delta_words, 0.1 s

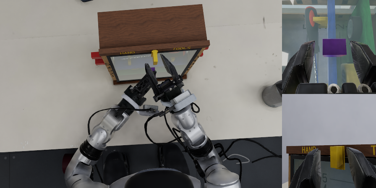R 34 542 165, -44 -54 71, 86 -2 52, 36. L 34 695 172, 65 0 76, 0 100 0, 47. Camera 831, 0 99 17, 100 0 0

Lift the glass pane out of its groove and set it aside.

R left 1 down 2 away 5 tipnear 1 close 1 L right 0 tipaway 0 close 1
